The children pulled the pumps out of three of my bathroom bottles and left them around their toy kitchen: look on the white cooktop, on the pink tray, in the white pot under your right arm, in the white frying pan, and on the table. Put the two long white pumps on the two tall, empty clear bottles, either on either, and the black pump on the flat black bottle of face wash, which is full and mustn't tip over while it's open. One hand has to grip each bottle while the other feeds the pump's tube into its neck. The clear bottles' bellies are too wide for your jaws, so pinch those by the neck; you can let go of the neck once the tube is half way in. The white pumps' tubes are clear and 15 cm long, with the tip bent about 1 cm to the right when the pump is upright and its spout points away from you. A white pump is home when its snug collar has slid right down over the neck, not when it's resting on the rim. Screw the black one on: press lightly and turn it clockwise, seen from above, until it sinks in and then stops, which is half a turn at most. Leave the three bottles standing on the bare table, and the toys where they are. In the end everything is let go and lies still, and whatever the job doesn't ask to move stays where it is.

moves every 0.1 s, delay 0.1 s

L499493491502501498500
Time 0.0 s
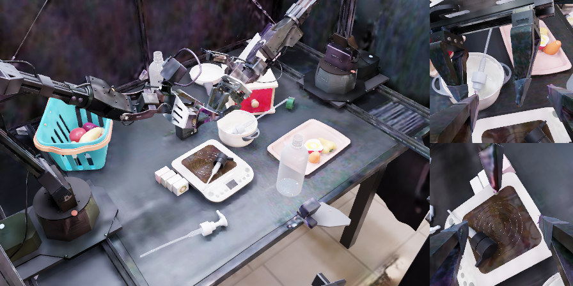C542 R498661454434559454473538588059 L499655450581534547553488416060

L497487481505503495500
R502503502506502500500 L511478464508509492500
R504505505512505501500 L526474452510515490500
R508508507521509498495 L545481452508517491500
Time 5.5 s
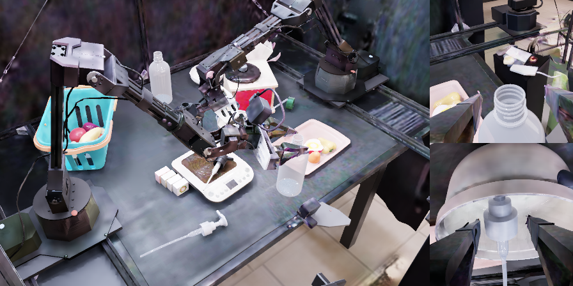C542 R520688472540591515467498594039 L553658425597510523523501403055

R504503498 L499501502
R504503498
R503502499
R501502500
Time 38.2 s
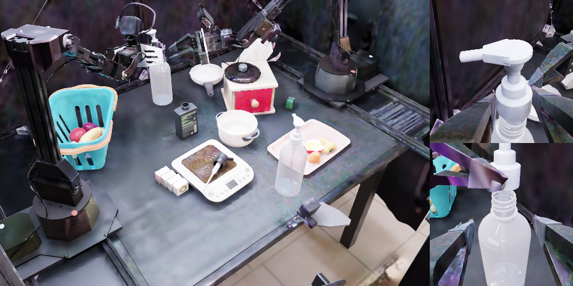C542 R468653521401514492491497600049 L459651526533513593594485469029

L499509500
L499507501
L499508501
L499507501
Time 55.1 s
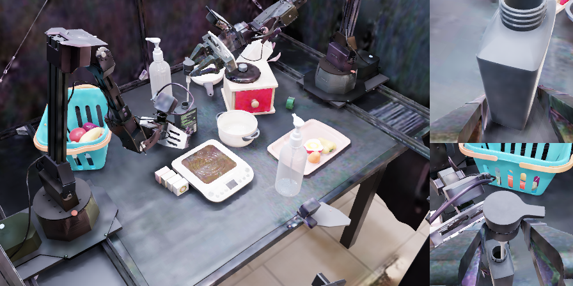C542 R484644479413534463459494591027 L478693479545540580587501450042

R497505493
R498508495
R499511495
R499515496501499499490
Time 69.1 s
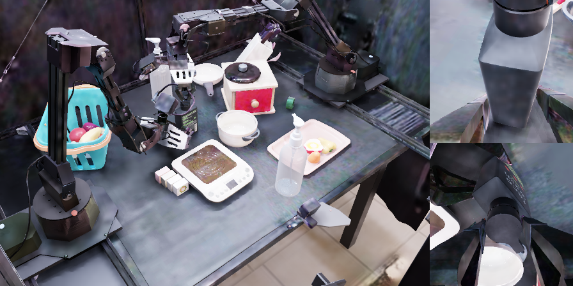C542 R481667476498600502488498599028 L479693478546540579586502449040

R500501499500499499496 L499501500500500500513
R497501503500499500488 L505501495
R496501505501500501493 L506501495500503501500
R497501505 L506501495
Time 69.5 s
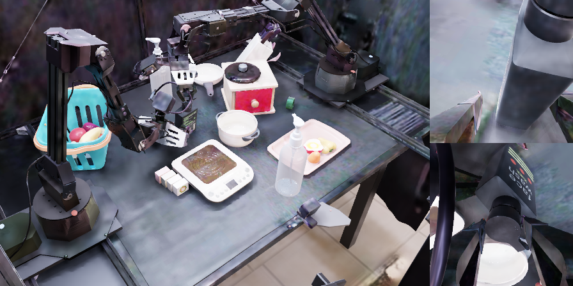C542 R482667475499600501488498599029 L477692480544539581588501452053

R497501505 L505502496
R497501504 L504502497
R497500504500500500517 L499496490
R498499503500500500517 L494491483
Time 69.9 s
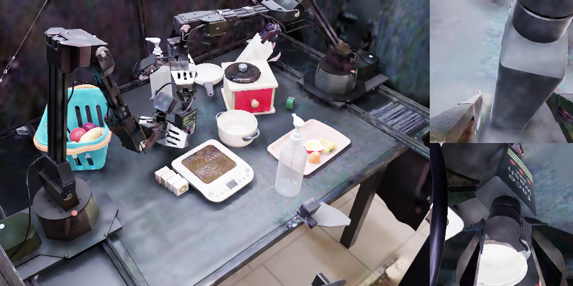C542 R481667475499600502487498599029 L478692479545539580587501451053

R501479503500500500510 L488481472
R504460503 L484474465
R509457504 L488478471
R513465505 L493486480
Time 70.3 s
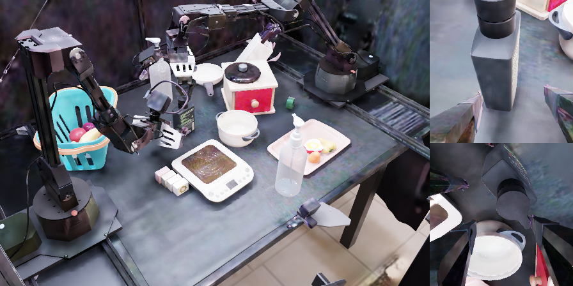C542 R482661476500600503488497599045 L475684470546538580586502449053

R513469505 L494493488
R512471505 L496496490
R512477505 L496498493
R510482504 L497500494
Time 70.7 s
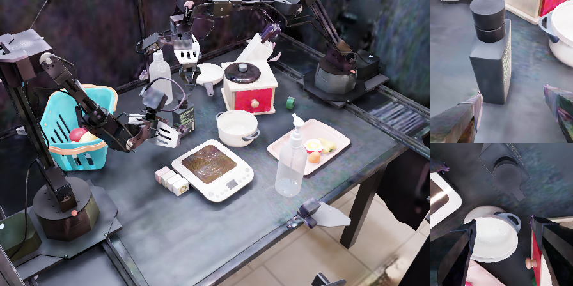C542 R485653478499600502488498599045 L474679466546538580587501450053

R509485504 L497502496
R509486504 L497504497
R508486504 L497505497
R508486504 L497505498
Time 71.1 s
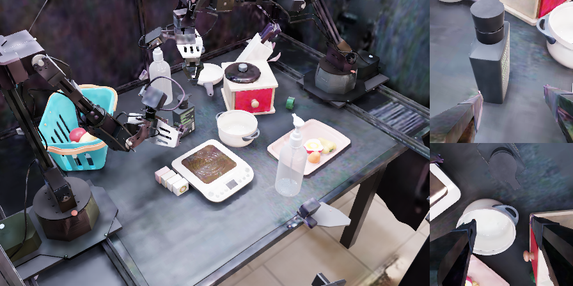C542 R486650479499600502487498599045 L474679465546538580587501450053

R508486504 L498505498
R507489502 L499503499
R506491502 L499503499
R505493501 L500502499
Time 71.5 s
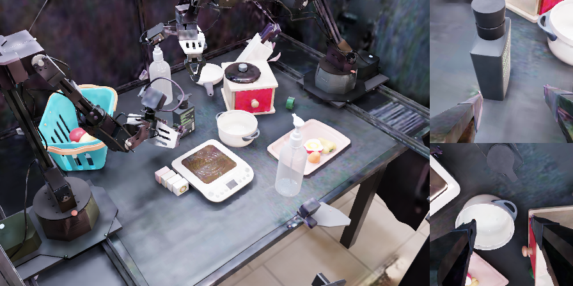C542 R488648479499600502487498599045 L474679465546539580587501450053

R504493501
R504493502
R504493501
R503495500
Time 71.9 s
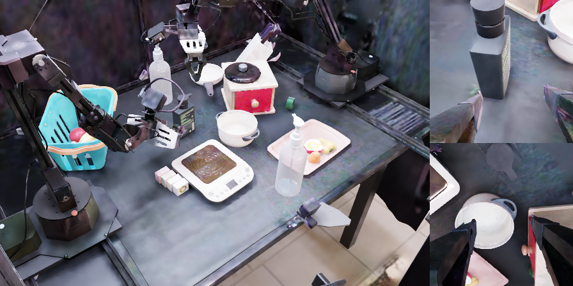C542 R488647479499600502487498599045 L474680465545540580587501450053

R502498501
hold
hold
hold
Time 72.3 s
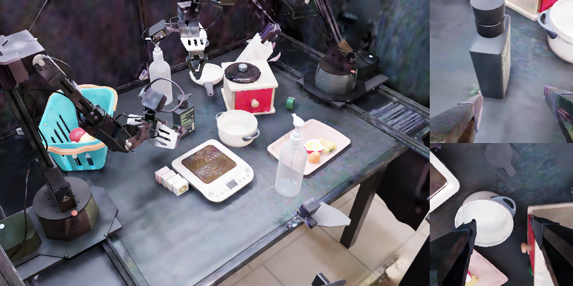C542 R489646480499600502487498599045 L474680465545540580587501450053

hold
hold
hold
hold
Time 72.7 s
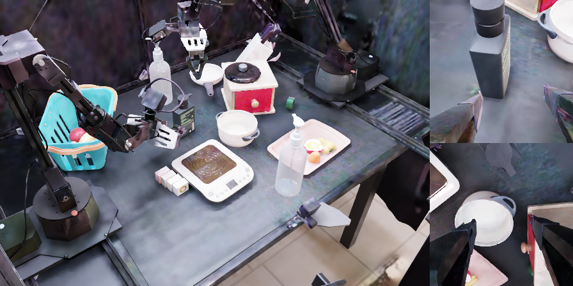C542 R489646480499600502487498599045 L474680465545540580587501450053

hold
hold
hold
hold
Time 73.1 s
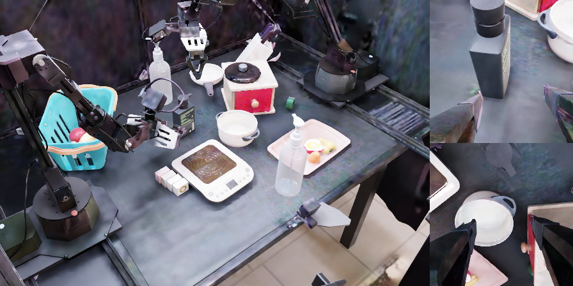C542 R489646480499600502487498599045 L474680465545540580587501450053

hold
hold
hold
hold
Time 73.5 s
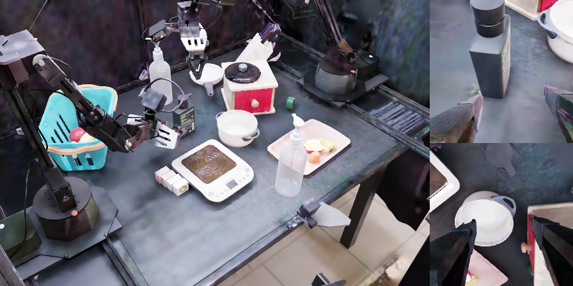C542 R489646480499600502487498599045 L474680465545540580587501450053

done
